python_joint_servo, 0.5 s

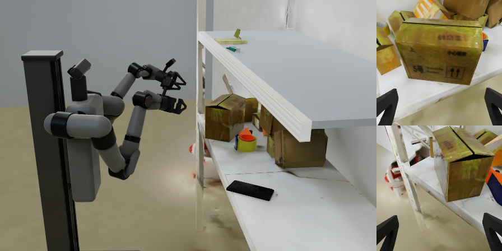R joints 1 -25 -63 -131 -6 85 7, 402 248 215, 58 75 -33, 79 -62 -1, 90. L joints 18 55 80 -115 38 58 -71, 422 524 232, 89 -29 -35, -31 -95 0, 89. Torso joints 419. Base. Camera 429 -1660 814, 1 94 -34, 100 -1 0
right.servo_j([0.017, -0.440, -1.102, -2.293, -0.097, 1.475, 0.128])
right.gripper.move(0.090)
left.servo_j([0.307, 0.958, 1.401, -2.002, 0.665, 1.020, -1.247])
left.gripper.move(0.089)
torso.move(0.419)
base.move(0.000, 0.000, 0.000)

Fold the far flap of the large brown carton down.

right.gripper.move(0.089)
base.move(0.024, -0.002, -0.014)
